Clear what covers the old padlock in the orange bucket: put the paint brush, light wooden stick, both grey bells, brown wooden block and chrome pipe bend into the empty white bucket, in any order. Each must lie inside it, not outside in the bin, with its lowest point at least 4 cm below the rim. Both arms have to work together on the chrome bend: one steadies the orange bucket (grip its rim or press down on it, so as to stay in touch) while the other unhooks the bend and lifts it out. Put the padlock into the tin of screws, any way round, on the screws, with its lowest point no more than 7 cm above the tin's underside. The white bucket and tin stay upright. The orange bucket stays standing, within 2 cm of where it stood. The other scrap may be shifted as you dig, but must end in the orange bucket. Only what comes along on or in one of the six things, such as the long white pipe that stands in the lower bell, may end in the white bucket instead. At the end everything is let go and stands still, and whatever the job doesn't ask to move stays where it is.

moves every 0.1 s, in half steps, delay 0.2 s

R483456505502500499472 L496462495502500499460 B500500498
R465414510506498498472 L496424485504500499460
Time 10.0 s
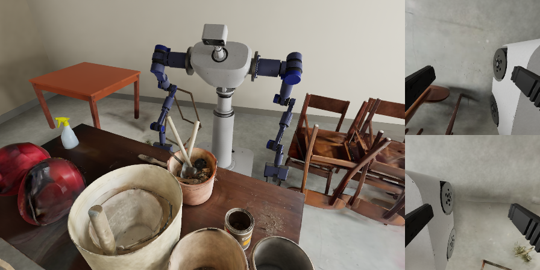C534 R423795585497599485403501525082e438671666 L626795526496599485404500528082e653671604

R458400514506500500483 L496410485506500498464
R458398512506500500495 L496410485505502496481
R460398511506498498500 L496412485503502497492
R460398511506498498500 L495412483504502499500
R460400511506498500500 L495410483504500499500
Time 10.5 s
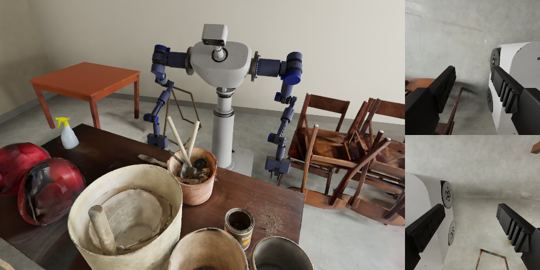C534 R415775586498599489404501527056e432666672 L625777523497599489404500527038e655669606

R458400512506498500500 L495410483504500499500
R458398512506500498500 L493412483506502498500
R460398511506500498500 L493412481
R459400509506498500500 L495410481503500497500
R459400509506498500500 L495410483505500496500
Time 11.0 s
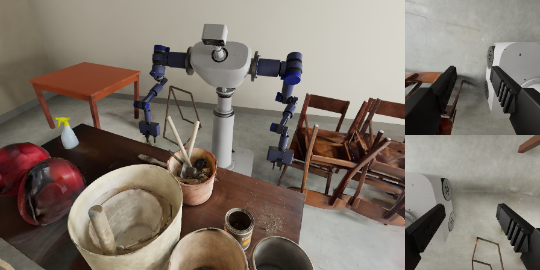C534 R404748589499600494404501528055e419659678 L623753520498600494404500527035e656669605

R469402494506496500500 L492412477
R478406481504492501500 L492412477504500499500
R489408460502482499500 L486414473
R499410446500476500500 L478418467502500499500
R504412434499474502500 L473422462
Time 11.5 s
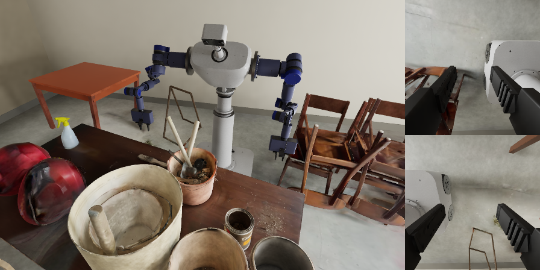C534 R395719589501600500403501525055e402658673 L621726516500600500404500527035e653677593

R507414429499474502500 L467422455
R509414429501472502500 L462424453
R509412429501472502500e356460360 L459426451
R506412427499472502500e353420363 L457428450e639466267
R506412432499472502500 L469428451497506497500
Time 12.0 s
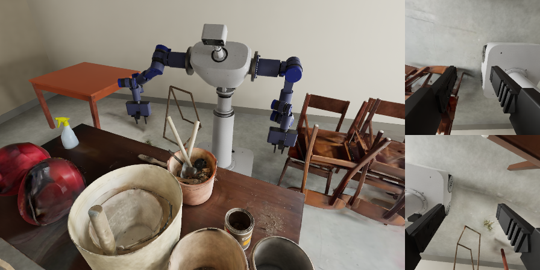C534 R397698574501600500400501505055e378664649 L614708508500600502404500527035e642688570

R506412432501472502500 L471426448497504497500
R506412432501472502500e385302389 L462424448e520426314
R506412432499474502500e393146431 L462424446e501420334
R502412435501476504500 L462424446
R495410439502478506500 L459424449
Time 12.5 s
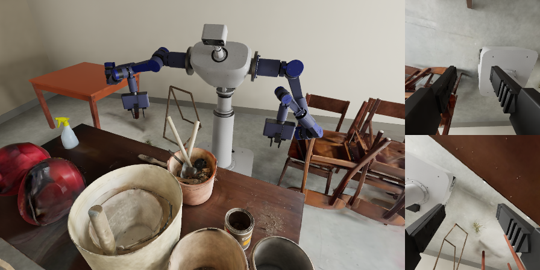C534 R402673553502600499403502478055e345627613 L602687497500600501404499527035e661675513

R503414437502474506500e527346434 L457422452e468418386
R505416436501474504500 L457422452e469414399
R507418436501476502500 L457422452
R508416433501476502500 L458424454
R508416433501476502500 L456424454e470412431
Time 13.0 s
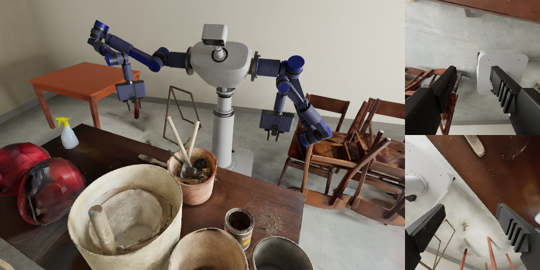C534 R403649535501600499410500456055e343567598 L592667486500600501404500528035e652655483

R508416433501476502500 L458424454e476404436
R506416434501476502500 L460424453
R506416434501476502500 L458424456
R508418433501476502500 L456422456e478402458
R504454462501488502500 L474454474e499428473
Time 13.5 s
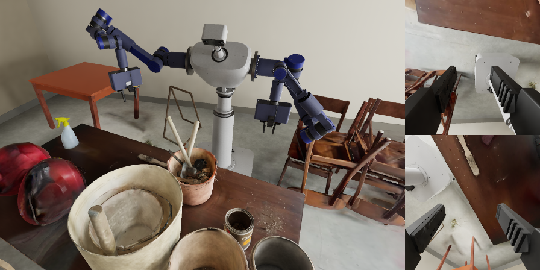C534 R406626518501600499423500436055e351551587 L581648475500600500404500529035e642636468

R499490490 L495484489
R496504501 L499498496
R496504499 L499498496
R496504499
hold
hold
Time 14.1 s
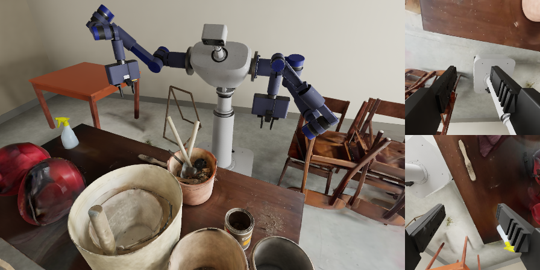C534 R407617511501600499428500431055e356546581 L576640470500600500404500528035e640626463

hold
B504500505
B508500511
B512500516
B515500519
B516500521
B516500521
B516500521
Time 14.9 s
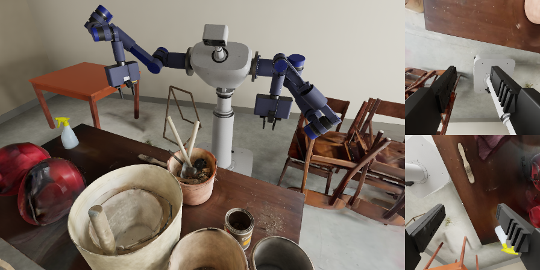C534 R409617505501600499430500429055e356546575 L579640469500600500403500525035e643626463

B516500521
B516501522
B516501522
B516501522
B516501521
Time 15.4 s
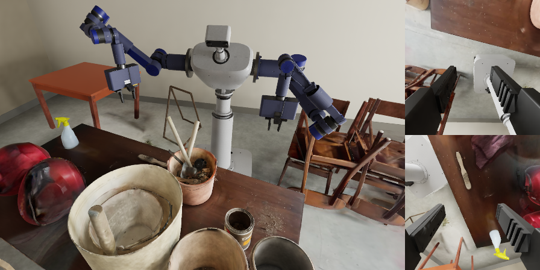C534 R413617494501600499433500426055e357546561 L585640466500600500402500521035e648626464

B516501521
B517501521
B517501521
B517502522
B516502522
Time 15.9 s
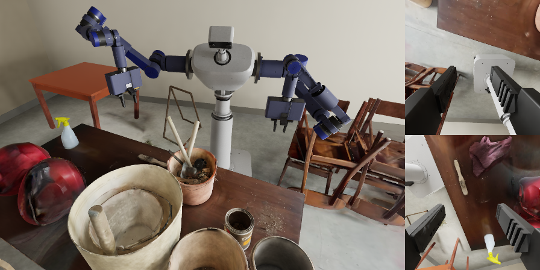C534 R417617483501600499437500422055e358546547 L591640464500600500401500516035e654626465

B516502522
B516501521
B516501521
B517501521
B516501521
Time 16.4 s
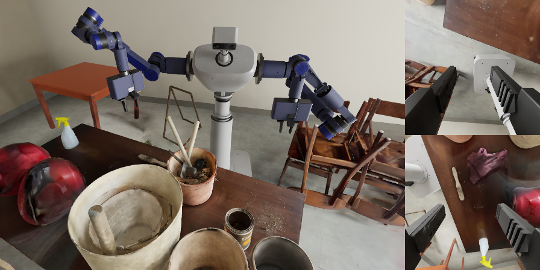C534 R422617473501600499441500420055e360546534 L596640462500600500401500511035e660626465

B517501521
B516501522
B517501522
B517501522
B517501521
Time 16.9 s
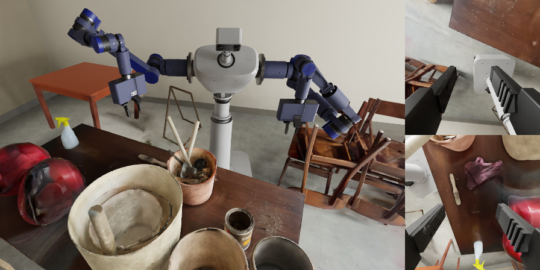C534 R428617463501600499445500417055e362546521 L602640460500600500400500506035e665626467

B516501521
B516501521
B516501521
B516501521
B512501516
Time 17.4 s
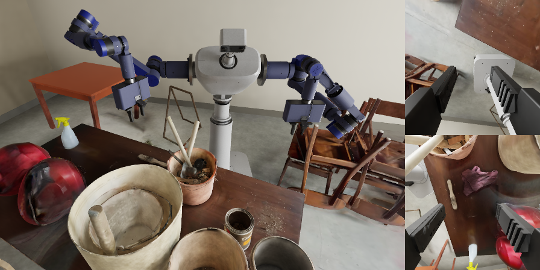C534 R435617451501600499449500414055e366546506 L609640458500600500400500501035e671626468

B508501510
B505501505
hold
hold
hold
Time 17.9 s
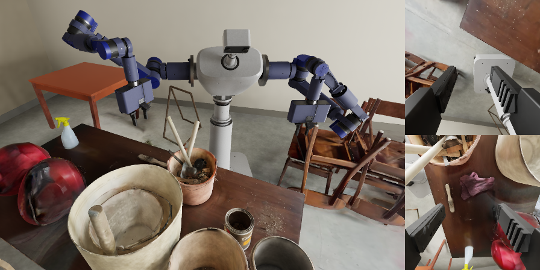C534 R439617445501600499452500412055e369546497 L613640457500600500400500497035e675626470

hold
R498498500e500500500
R492496498500502498500e496500506
R486492494498508496500e487504516
R478488489496510492500e479506523
R468486487496512490500e473510533
R462482487496516488500e469514539
R458480487495518484500e465518545
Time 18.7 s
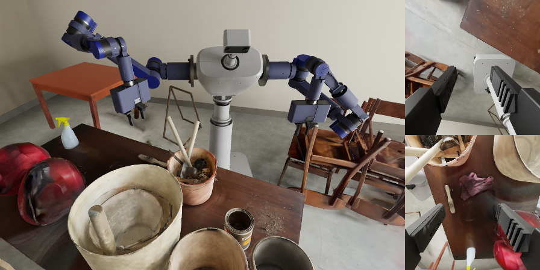C534 R436616444505600498448501415055e366547500 L613640457500600500400500497035e676626470

R454482487495520482500e460526553
R450482486495522478500e458532553
R450484486495522476500e456540557
R450488486495522472500e458548555
R454492488495520470500e458558553
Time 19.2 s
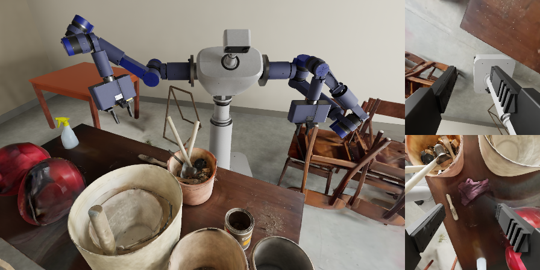C534 R424611440520598492434507425055e356553513 L613640457500600500400500497035e676625470

R460496489495518468500e460566549
R466502487495518466500e465574543
R476508487497516464500e469582535
R492512486497512462500e475588523
R507518482497508460500e482590511
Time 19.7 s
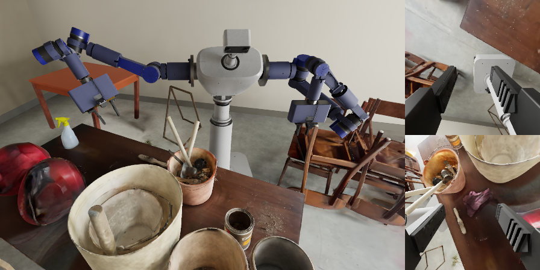C534 R414610437542589483426523436055e347567524 L613640457500600500400500497035e676625470

R523520481499502460500e488592498
R541520479501498462500e495590482
R559522478501496464500e503586470
R579520478501490466500e511580458
R599512481501484470500e518572441
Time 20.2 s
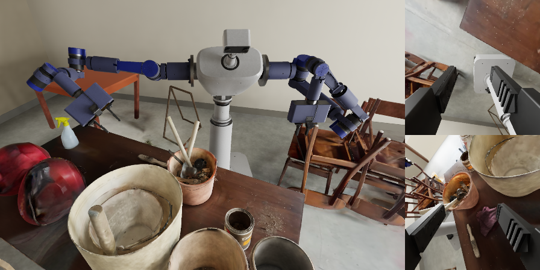C534 R418616432571567480437550441055e343592525 L613640457500600500400500497035e675625470

R610510485503482472500e524562431
R624508492503478476500e532548423
R634506500503474482500e539532415
R640502510502472488500e545514409
R643504520500470494500e549500405
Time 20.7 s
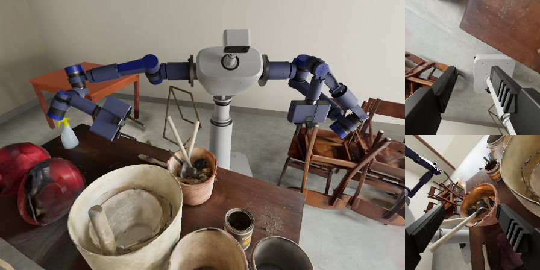C534 R446619428588548494461564434055e349607509 L613640457500600500400500498035e675625469

R641506530498468500500e555484406
R635508538498468506500e559468408
R627514546496468512500e563454412
R613522549494470516500e564442420
R597530551491472520500e566432430
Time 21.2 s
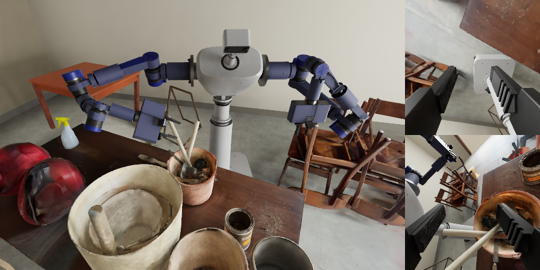C534 R482621436586547519481565427055e363604486 L613640457500600500400500497035e675625469

R581536548491474524500e568422438
R563542544489476528500e568414448
R543548535485478530500e567410460
R525550527483480531500e567408470
R512548516483484531500e565408480
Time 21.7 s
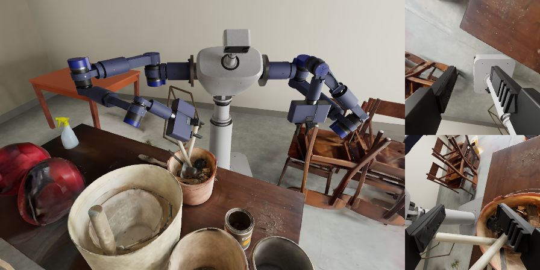C534 R503631448568565533487556418055e380585470 L613640457500600500400500497035e675625470

R498546506483488531500e562408490
R484542496483490531500e560412500
R474536487481492529500e556418506
R471528481481494527500e552424512
R467522477483494525500e550430514
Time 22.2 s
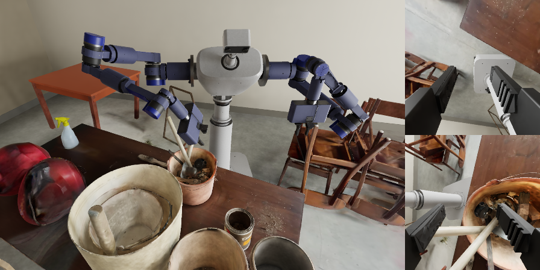C534 R503643450543586528484538409055e396562467 L613640457500600500400500497035e675625470

R465516475483496523500e543440517
R467510475485498520500e537448517
R469506477487498518500e531458517
R475502481490500514500e526468513
R482500485494500510500e518476511
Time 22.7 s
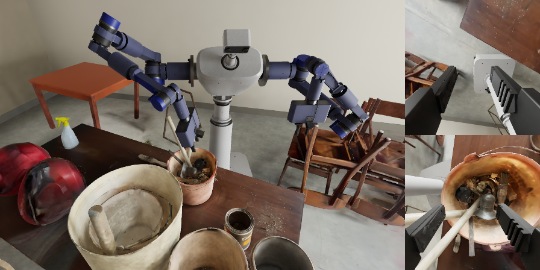C534 R494648445523596516481520404055e407546471 L613640457500600500400500497035e675625470

R490500492496500506500e512488506
R496502496e504496502
hold
hold
hold
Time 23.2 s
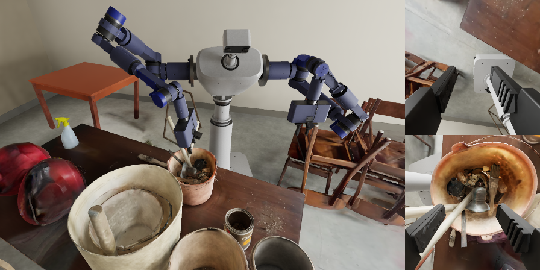C534 R491648442517598511480514403055e411542472 L613640457500600500400500497035e675625470

hold
R500552498500502508500e531514479
R496646494499504524500e588542445
R494664500497502528500e602554439
R498586504500498514500e555532468
R502518502
hold
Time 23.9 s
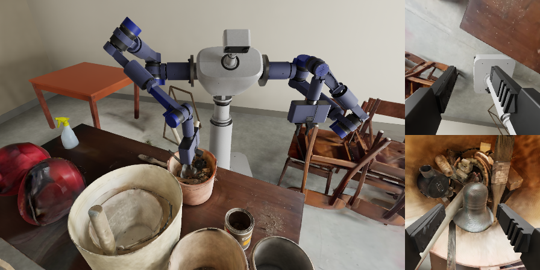C534 R490672441503599509476510403055e424548464 L613640457500600500400500497035e675625470

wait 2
R500510500
R500520498
R500524498500502500500
R500524498
R500526498
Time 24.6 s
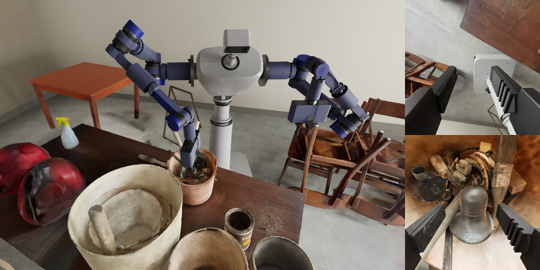C534 R491675441503599509476510403055e426550463 L613640457500600500400500497035e676625470

R500526500
R500524502
R500524502
R500524502
R500524502
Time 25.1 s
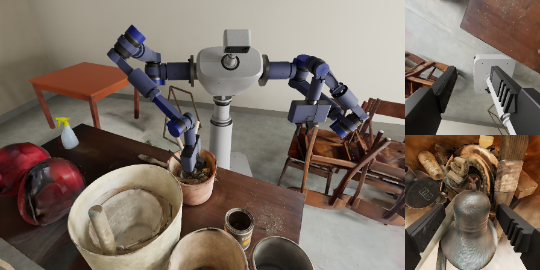C534 R491681441503600509476510403055e427553461 L613640457500600500400500497035e676625470

R500514500
R500504500
hold
hold
R500500500500502502460
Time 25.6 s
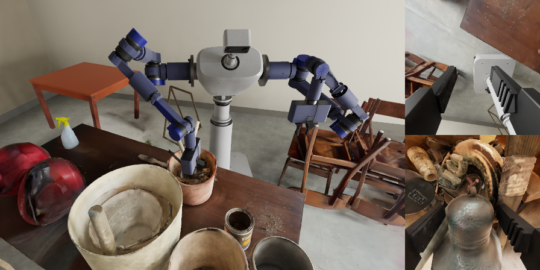C534 R491685441503599509476510403055e428555459 L613640457500600500400500497035e676625470

R500500500500502500460
R500500500500500500460
R500500500500500500461
R500500500500500500461
R500502500500500500461
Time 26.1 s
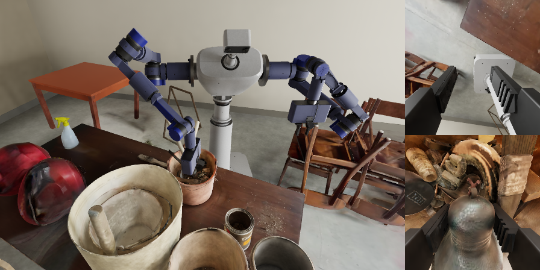C534 R491685441503600509475510404039e428555459 L613640457500600500400500497035e676625470

R504494498
R510484498
R510470496
R510460496
R508436496
R506416496
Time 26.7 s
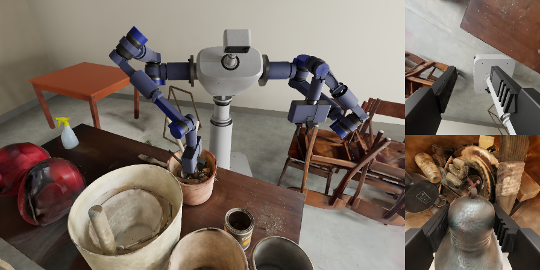C534 R492681440503600509475510404039e429553461 L613640457500600500400500497035e676625470

R504402496
R502396498
R498396494
R492398488
R475414467494492496490
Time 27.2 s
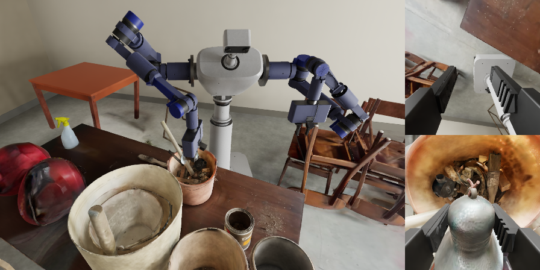C534 R493658440502600510475510404039e425542468 L613640457500600500400500497035e676626470

R460428451490482490490
R448436440490480488490
R444440434490480488490
R442442432488480486490
R440440432488480486490
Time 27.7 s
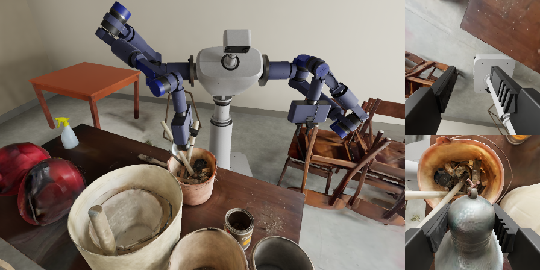C534 R485637429509600505489505401039e413537475 L613640457500600500400500497035e676626470

R440440432490480488490
R442442432490480488490
R442442432488480488490
R442442432488482488490
R442442434490482486490
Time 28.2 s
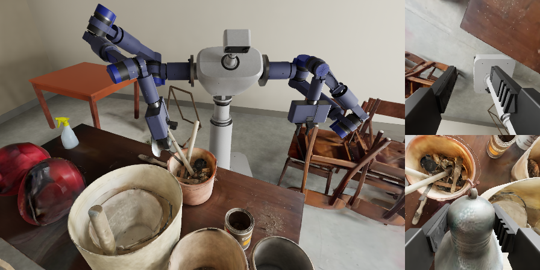C534 R470620411521598497511495401039e399541478 L613640457500600500400500497035e676626470

R442444434490480486490
R467470461494490492490
R492492490
hold
hold
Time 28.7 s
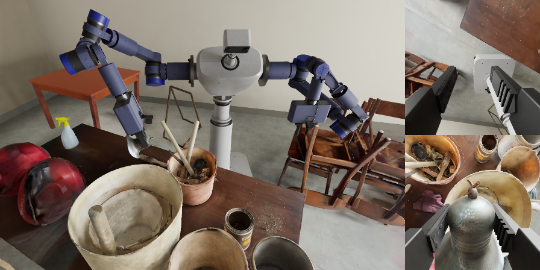C534 R457608396530595492523485404039e394546477 L613640457500600500400500497035e676626470

R500516490e504510490
R501558464500496496490e507534470
R502614434500494494490e514566446
R497664418498496494490e518596433
R491706416498494494490e518620431
R480730427498494496490e520636437
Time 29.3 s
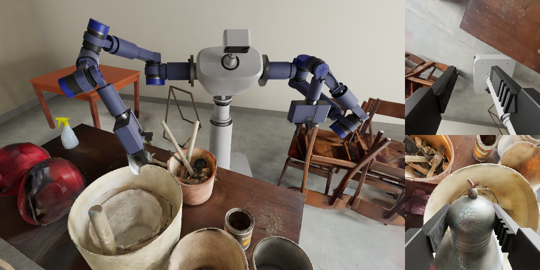C534 R457620389533594493525484405039e395552472 L613640457500600500400500497035e675625469

R473736449498496500490e519638451
R471718471498498502490e515626466
R472676489500498502490e513602480
R482610499e508564490
R494546502e502526498
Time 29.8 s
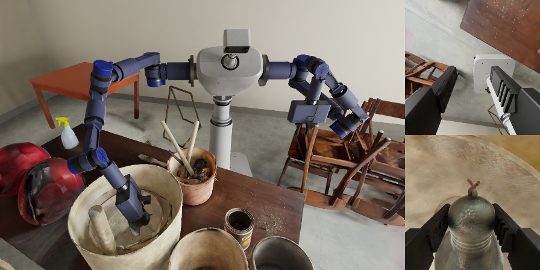C534 R451680372536593492530480407039e400586458 L613640457500600500400500497035e675625470

R500508500
hold
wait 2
R500510500
R500520500
R500522498
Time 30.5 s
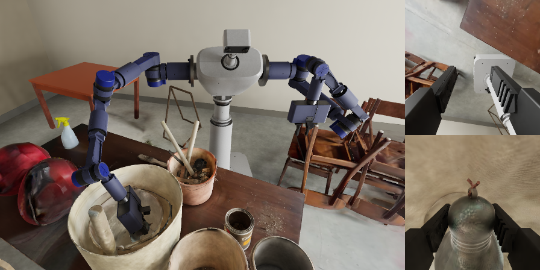C534 R450690372535593492530481407039e401594456 L613640457500600500400500497035e675625470

R500522500
R500522500
R500524500
R500514500
R500504500
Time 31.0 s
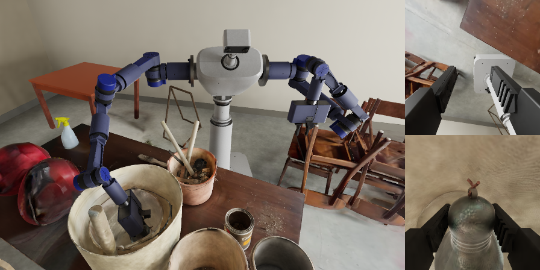C534 R450695372535593492530480407039e402597456 L613640457500600500400500497035e675625470

R500500500498500500514
R500500500498500500509
R500502502500500500507
hold
hold
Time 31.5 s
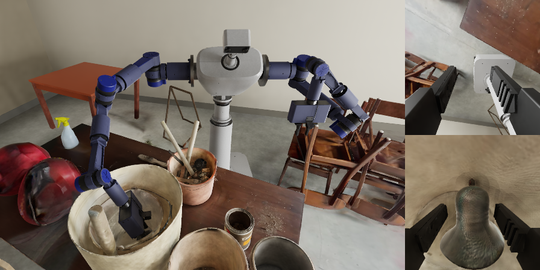C534 R450697372535593491530480407050e402598456 L613640457500600500400500497035e675625470

hold
hold
R494466502
R488434504
R486410506502504502500
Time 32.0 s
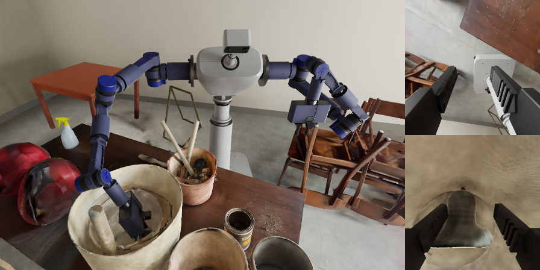C534 R450696372535593491530480407049e402596456 L613640457500600500400500497035e676626470

R486402512504510504500
R486396514502512504500
R485396518502512504500
R495402524504512504500
R501408530504512504500
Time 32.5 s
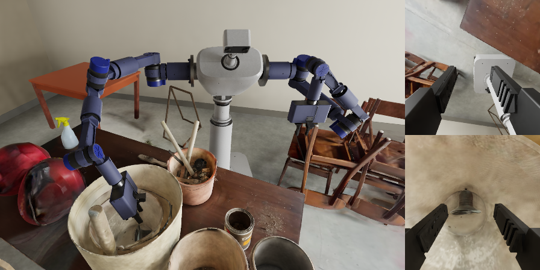C534 R447672375533594491523483404049e396581460 L613640457500600500400500497035e676626470

R513416542504512504481
R520420551504512504481
R532428561504512504490
R540436567504514504500
R544440571504514504500
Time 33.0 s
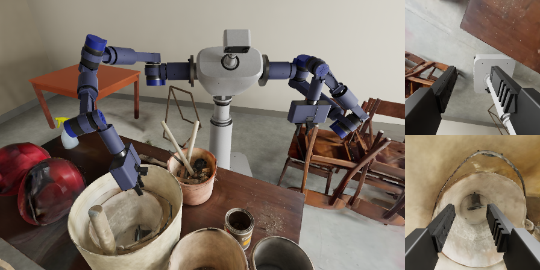C534 R450650386528596492512488401033e392563468 L613640457500600500400500497035e676626470

R544440571504512504500
R546438573504512504500
R546440573504514504500
R546440573504512504500
R546440573504512504500
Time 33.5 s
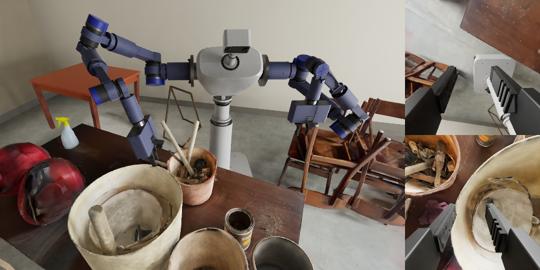C534 R461634405524597493498493400031e392548477 L613640457500600500400500497035e676626470

R546440573504512504500
R546442575504512504500
R527466543502508502500
R508490510
hold
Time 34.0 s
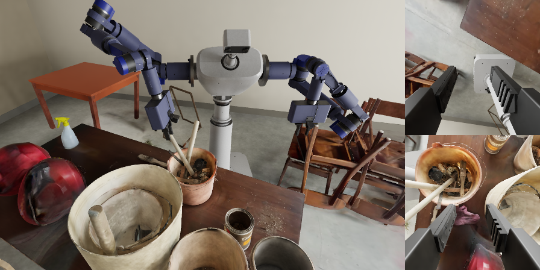C534 R473619424520598494487497401031e396535486 L613640457500600500400500497035e676626470

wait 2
R502518498e502504494
R506562492500506502500e511514478
R510618490502510506500e521526459
R512660500502510506500e532538445
R516680516502510504500e534546439
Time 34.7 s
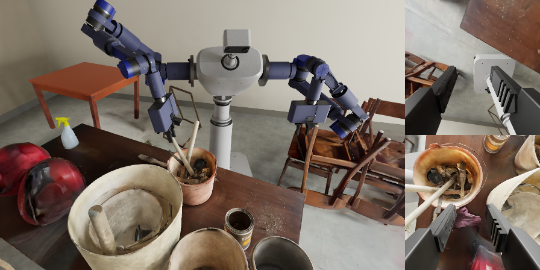C534 R474627423518598493483497402031e398536484 L613640457500600500400500497035e676626470

R517680535504508502500e536552439
R517662547506504500500e534552445
R513626548506502498500e527544457
R509576534e517528474
R504530514e508512488
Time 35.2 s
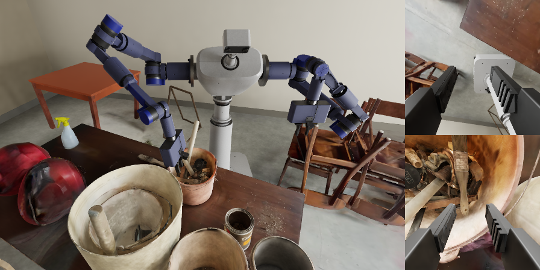C534 R478667428516599494475498403031e405547470 L613640457500600500400500497035e675625469

R502506504
hold
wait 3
R500510500
R502518500500498500500
R502522500500496500500
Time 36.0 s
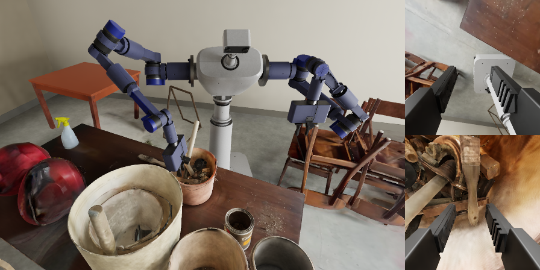C534 R479677433516599496475500403031e407550467 L613640457500600500400500497035e675626470

R502522500500494498500
R502522500
R502520500500496500500
R502520500
R502522500
